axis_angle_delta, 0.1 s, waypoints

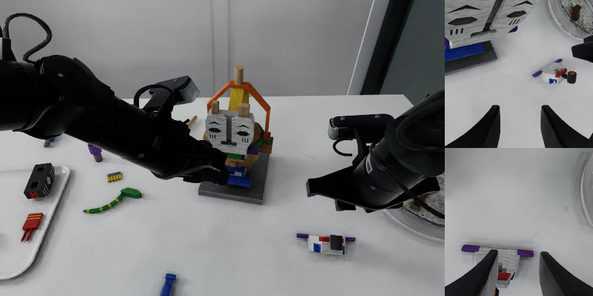R 302 -220 103, 39 -6 -92, -4 -100 5, 32. L 304 -3 165, 24 -64 -73, -56 -71 43, 34. Camera -2 -21 470, 76 1 -65, 0 -100 -1

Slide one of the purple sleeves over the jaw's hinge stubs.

right position: 5.5 -3.0 0.7; rotation: -0.29 -0.95 0.11 8.8; gripper: 3.3
left position: -2.4 -4.6 -2.6; rotation: 0.22 0.67 -0.71 6.4; gripper: 3.3
